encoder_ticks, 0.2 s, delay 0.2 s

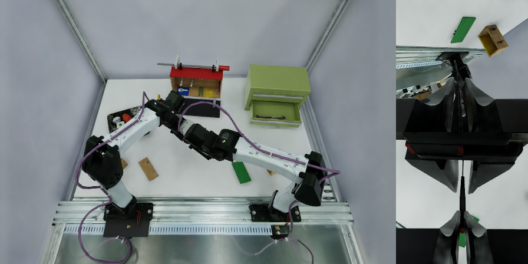R joints 63 89 80 -52 22 2, 211 -20 188, 55 24 -80, 73 -60 32, 8. L joints -33 97 81 -55 31 -80, 246 12 179, -3 -59 -81, 67 -61 42, 17. Camera -174 2 951, 51 1 -86, 1 -100 -1
2763,3059,2962,1454,2296,2067,8,1674,3153,2971,1419,2398,1143,17

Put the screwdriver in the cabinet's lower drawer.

2763,3060,2965,1456,2301,2071,0,1686,3146,2982,1395,2391,1154,16
